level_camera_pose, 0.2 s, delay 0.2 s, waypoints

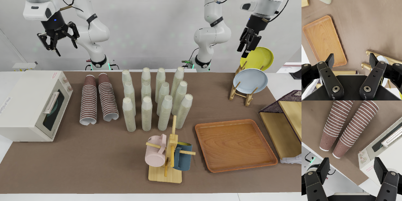R -356 407 563, 0 100 0, -69 0 -72, 76. L 447 436 606, -8 97 -24, 20 25 95, 76. Camera 797, 2 81 59, 100 -2 0
R411602391500600500431500428076 L612609402492597476520525595076

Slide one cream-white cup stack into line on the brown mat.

R412602391500600501431501428076 L612609402491597476520525595076
